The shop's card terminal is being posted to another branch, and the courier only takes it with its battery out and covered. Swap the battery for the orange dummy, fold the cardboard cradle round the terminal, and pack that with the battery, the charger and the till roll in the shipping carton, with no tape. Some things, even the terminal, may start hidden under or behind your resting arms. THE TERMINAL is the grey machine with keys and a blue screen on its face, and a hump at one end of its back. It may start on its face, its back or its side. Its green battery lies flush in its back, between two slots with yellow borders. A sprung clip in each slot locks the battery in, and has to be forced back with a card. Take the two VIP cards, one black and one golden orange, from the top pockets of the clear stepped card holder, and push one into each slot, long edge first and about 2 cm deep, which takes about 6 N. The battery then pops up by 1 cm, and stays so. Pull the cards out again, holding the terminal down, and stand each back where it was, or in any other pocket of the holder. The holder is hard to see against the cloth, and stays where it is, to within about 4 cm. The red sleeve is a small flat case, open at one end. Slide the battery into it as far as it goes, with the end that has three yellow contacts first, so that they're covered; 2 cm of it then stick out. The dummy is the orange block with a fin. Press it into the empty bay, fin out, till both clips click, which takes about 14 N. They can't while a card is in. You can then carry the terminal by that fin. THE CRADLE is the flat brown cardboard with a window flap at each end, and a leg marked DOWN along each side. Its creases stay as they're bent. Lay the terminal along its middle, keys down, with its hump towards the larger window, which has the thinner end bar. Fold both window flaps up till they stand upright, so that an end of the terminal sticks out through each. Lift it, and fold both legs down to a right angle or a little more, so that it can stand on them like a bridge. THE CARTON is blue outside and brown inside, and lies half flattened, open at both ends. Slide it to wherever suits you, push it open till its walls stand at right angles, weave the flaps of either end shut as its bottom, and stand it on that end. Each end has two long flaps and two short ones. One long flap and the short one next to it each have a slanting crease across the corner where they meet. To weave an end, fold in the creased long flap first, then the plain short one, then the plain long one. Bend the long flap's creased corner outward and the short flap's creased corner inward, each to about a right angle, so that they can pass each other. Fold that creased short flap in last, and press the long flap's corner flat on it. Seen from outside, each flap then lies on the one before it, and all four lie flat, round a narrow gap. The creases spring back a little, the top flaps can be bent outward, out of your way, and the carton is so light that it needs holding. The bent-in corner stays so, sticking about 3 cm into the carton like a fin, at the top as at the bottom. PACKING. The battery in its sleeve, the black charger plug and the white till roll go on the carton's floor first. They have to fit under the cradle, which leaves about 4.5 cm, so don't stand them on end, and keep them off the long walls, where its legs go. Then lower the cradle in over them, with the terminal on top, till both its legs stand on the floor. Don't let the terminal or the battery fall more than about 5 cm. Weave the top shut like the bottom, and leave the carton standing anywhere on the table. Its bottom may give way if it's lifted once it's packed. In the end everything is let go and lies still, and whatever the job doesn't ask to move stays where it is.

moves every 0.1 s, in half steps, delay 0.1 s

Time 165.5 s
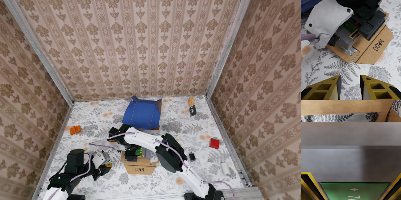C547 R476709337518598511508487599082 L444693315564561546559500419025

R527506489495498483490
R527506489495498483490
R527506489495498483490
R527506489495498483490
R524504492496498486490
R517500493497498490490
R510496497
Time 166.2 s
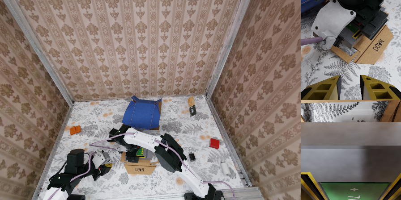C547 R479710336523597510507489599082 L444693315564561546559500419025

R505496498
R504496499
R504496499
R503496499
R503496499
R503496499
R503496499
R503496499
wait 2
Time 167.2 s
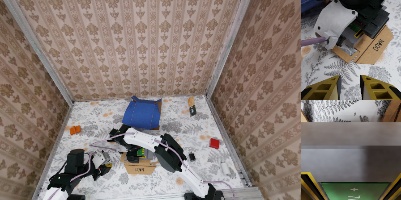C547 R480710335525596509506489599082 L444693315564561546559500419025

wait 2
R500502500
R500508500503500499490
R502512501
R502518501
R502524501
R502528501504502501490
R499528504
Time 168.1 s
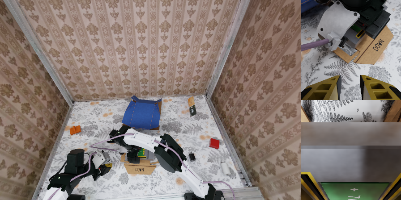C547 R481711335527596509505489599082 L444693315564561546559500419025

R496528505506502502490
R491522507507502505490
R490522505506502506490
R492524504505502504490
R492520504503502503490
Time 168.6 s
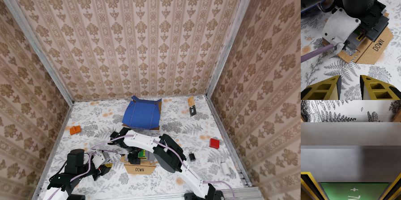C547 R481714334528596510504488599082 L444693315564561546559500419025

R492516504504504506490
R492518504504504506490
R493516502504504506490
R492512499504504506490
R492510499504504506490
